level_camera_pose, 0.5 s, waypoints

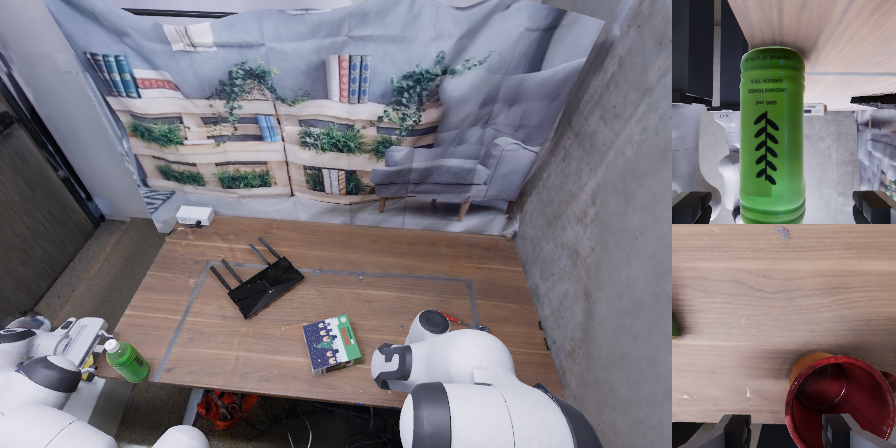R 233 1017 393, 0 100 1, 100 0 -7, 41. L -684 1033 439, 99 4 -10, 10 0 100, 78. Camera 1144, 1 73 69, 100 -1 0
R558754348500600501600500493041 L329758360599504490510500600078

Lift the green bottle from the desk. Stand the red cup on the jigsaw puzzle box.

R559754347500600501600500493042 L328758358600501491509500600078
